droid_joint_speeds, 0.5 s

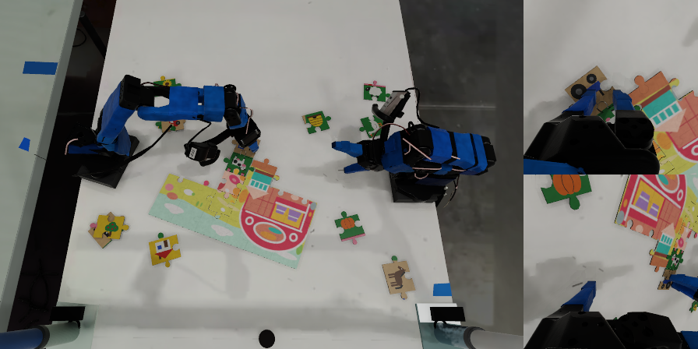R joints 2 -101 88 68 5, -4 -168 58, -2 58 -82, -7 81 58, 114. L joints -23 40 -26 65 -58, 42 19 29, 3 -20 -98, -78 -62 10, 17. Camera -262 -18 636, 37 2 -93, 8 -100 1

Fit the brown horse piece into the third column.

[0.00, 0.00, 0.00, 0.00, 0.00, 0.00, 0.02, 0.03, -0.06, 0.05, 0.01, 0.85]
